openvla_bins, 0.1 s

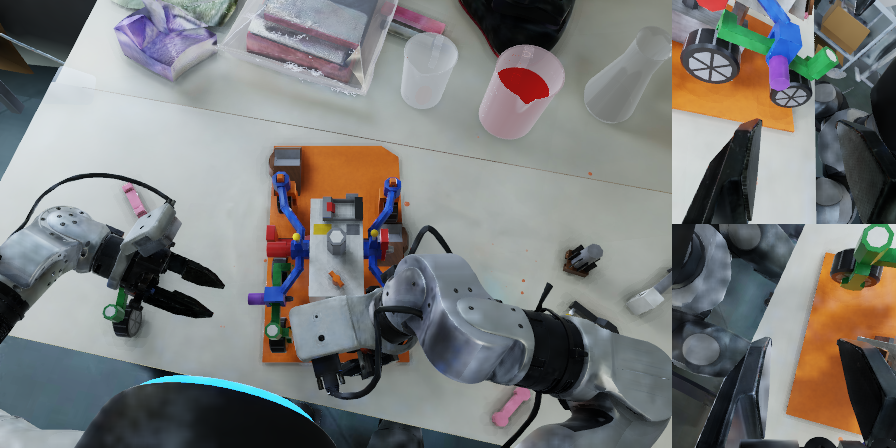R 3 138 549, -45 48 75, -23 -88 42, 35. L -152 87 600, 88 42 23, -9 61 -79, 39. Camera 682, 0 -37 -93

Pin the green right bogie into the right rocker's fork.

144 132 131 120 124 149 113 119 132 126 161 130 142 125
